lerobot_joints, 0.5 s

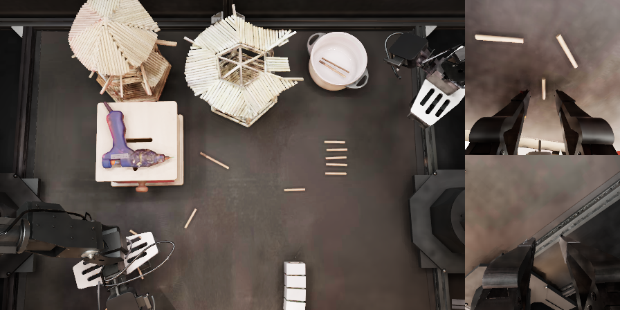R joints -64 -17 42 -1 65 -23, 215 -370 106, -2 -2 -100, 76 -65 -1, 25. L joints -6 1 47 -26 38 82, -87 183 22, -31 -13 -94, 40 -92 0, 32. Camera -2 -3 871, 16 -1 -99, -1 -100 1
{"right_j1.pos": -63.6, "right_j2.pos": -17.1, "right_j3.pos": 42.2, "right_j4.pos": -1.2, "right_j5.pos": 64.7, "right_j6.pos": -23.3, "right_grip.pos": 43, "left_j1.pos": -6.2, "left_j2.pos": 0.7, "left_j3.pos": 47.0, "left_j4.pos": -26.0, "left_j5.pos": 37.5, "left_j6.pos": 82.0, "left_grip.pos": 54}

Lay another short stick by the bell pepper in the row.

{"right_j1.pos": -63.6, "right_j2.pos": -17.1, "right_j3.pos": 42.2, "right_j4.pos": -1.2, "right_j5.pos": 64.7, "right_j6.pos": -23.3, "right_grip.pos": 44, "left_j1.pos": -6.8, "left_j2.pos": 3.0, "left_j3.pos": 47.6, "left_j4.pos": -27.9, "left_j5.pos": 34.7, "left_j6.pos": 84.4, "left_grip.pos": 54}
